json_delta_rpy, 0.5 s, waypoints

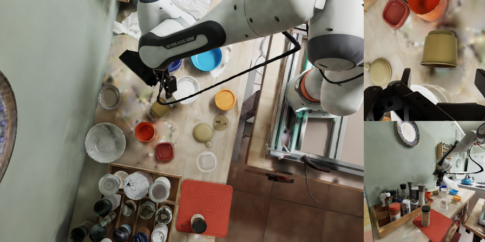R 507 129 113, -14 52 -84, 76 -49 -43, 81. Camera 392 327 1178, 2 -10 -99, -98 -22 0

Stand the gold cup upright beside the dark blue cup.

{"arm": {"position": {"x": -5.5, "y": 47.2, "z": -80.6}, "rotation": {"roll": 0.1, "pitch": 0.1, "yaw": -4.4}}}
